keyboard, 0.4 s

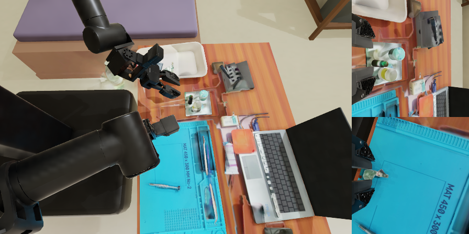R -111 667 137, 1 100 0, 41 0 -91, 19. L 8 608 388, 76 65 2, 3 0 -100, 33. Camera 714, 0 92 39, 100 0 0

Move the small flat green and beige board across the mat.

R> a6 f6 w39 e14 x7
